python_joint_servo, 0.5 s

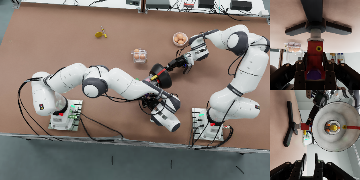R joints -11 45 22 -122 60 94 113, 323 -185 115, -55 83 7, 7 -4 100, 25. L joints -69 61 -43 -74 69 66 24, 116 -52 104, 70 49 -52, -58 82 -2, 36. Camera -302 10 1276, 36 1 -93, 6 -100 1
right.servo_j([-0.196, 0.788, 0.386, -2.127, 1.041, 1.632, 1.970])
right.gripper.move(0.025)
left.servo_j([-1.201, 1.070, -0.757, -1.290, 1.203, 1.145, 0.419])
left.gripper.move(0.036)

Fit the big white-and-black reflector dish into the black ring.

right.servo_j([-0.232, 0.822, 0.355, -2.059, 0.995, 1.559, 1.992])
left.servo_j([-0.949, 0.820, -0.774, -1.759, 1.361, 1.396, 0.473])
left.gripper.move(0.027)
